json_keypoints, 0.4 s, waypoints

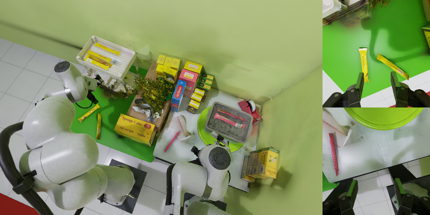R 246 -144 240, 11 -4 -99, -26 -97 1, 70. L 359 557 178, 0 -1 -100, -45 -89 1, 53. Camera 107 26 1134, 33 12 -93, 34 -94 0
{"right": {"points": [232.5, -139.8, 359.2, 257.8, -100.4, 239.8, 234.5, -187.8, 240.3]}, "left": {"points": [359.0, 558.7, 297.6, 343.1, 524.3, 178.0, 375.7, 589.6, 177.2]}}

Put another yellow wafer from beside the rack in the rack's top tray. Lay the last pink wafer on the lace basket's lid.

{"right": {"points": [271.4, -54.9, 267.8, 290.6, -13.5, 147.9, 265.4, -100.8, 148.1]}, "left": {"points": [287.1, 547.0, 206.5, 290.9, 510.6, 86.5, 284.5, 583.0, 86.4]}}
